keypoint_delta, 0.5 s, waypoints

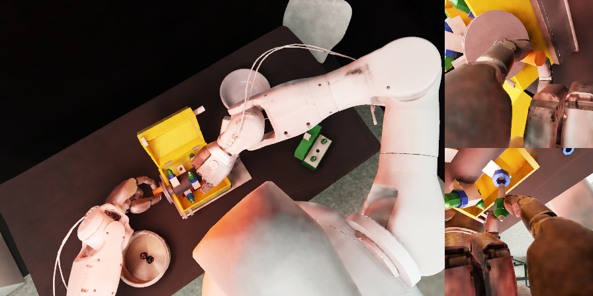R -25 848 153, -13 99 1, 87 11 49, 14, tips -48 -82 193, -47 -104 195, -28 -77 96, -8 -81 89, 10 -88 81. L -196 944 132, 64 76 11, -57 37 74, 15, tips -49 81 192, -48 104 192, -29 79 95, -10 81 92, 9 87 81. Camera 1038, 0 96 27, 100 0 0

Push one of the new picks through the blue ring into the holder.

R500510500511501509486498496 L500500500509494489491505511t500500500
